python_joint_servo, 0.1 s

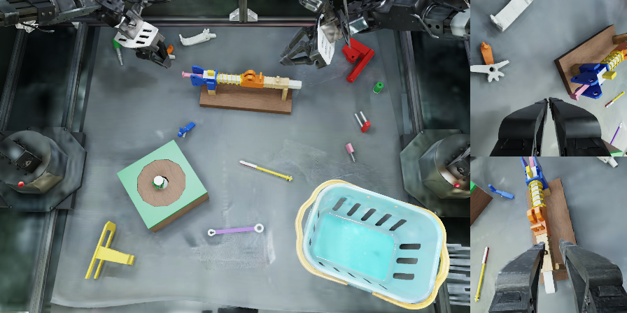R joints -51 3 33 73 43 -82, 233 -96 136, -5 80 -60, 92 -20 -35, 14. L joints 59 5 32 -45 47 28, 251 182 79, -10 -56 -82, -47 -70 54, 0. Camera -248 -5 862, 32 2 -95, 2 -100 -2
right.servo_j([-0.897, 0.054, 0.582, 1.281, 0.750, -1.428])
right.gripper.move(0.014)
left.servo_j([1.028, 0.095, 0.564, -0.791, 0.827, 0.491])
left.gripper.move(0.000)

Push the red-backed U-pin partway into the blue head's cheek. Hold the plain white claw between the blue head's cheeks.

right.servo_j([-0.974, -0.015, 0.629, 1.158, 0.821, -1.277])
right.gripper.move(0.013)
left.servo_j([1.011, 0.116, 0.510, -0.688, 0.831, 0.508])
left.gripper.move(0.040)
